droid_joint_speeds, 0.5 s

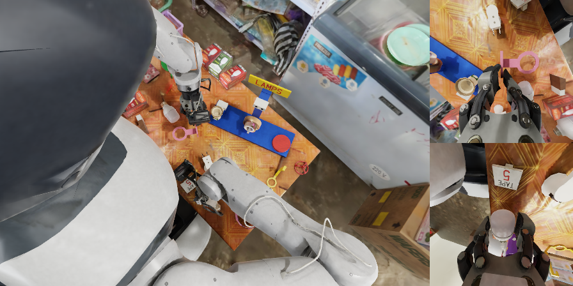R joints -5 -49 -32 -127 -22 -1 62, 141 -112 77, -23 9 -97, 97 6 -23, 56. L joints -20 -61 50 -98 49 -37 7, 301 90 129, -28 -41 -87, -83 56 0, 5. Camera 128 -177 925, 20 19 -96, 71 -71 1

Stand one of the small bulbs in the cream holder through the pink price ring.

[0.06, 0.27, 0.10, -0.05, -0.05, -0.17, -0.33, 0.59, -0.13, 0.17, 0.02, -0.17, -0.44, 0.15, -0.31, 1.00]
